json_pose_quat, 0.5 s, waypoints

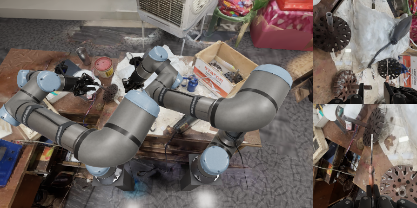R 376 158 214, -6 57 -82, 22 -79 -57, 7. L 366 316 270, 37 -63 -69, 36 -59 73, 32. Camera -187 -4 1056, 49 0 -87, -1 -100 -1
{"right": {"position": [0.376, 0.158, 0.214], "rotation": [0.300, -0.947, -0.114, -0.002], "gripper": 0.007}, "left": {"position": [0.366, 0.316, 0.270], "rotation": [0.382, 0.885, 0.245, 0.101], "gripper": 0.032}}

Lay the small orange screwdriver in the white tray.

{"right": {"position": [0.369, 0.226, 0.221], "rotation": [0.426, -0.882, -0.200, 0.032], "gripper": 0.000}, "left": {"position": [0.370, 0.286, 0.255], "rotation": [0.395, 0.881, 0.239, 0.105]}}
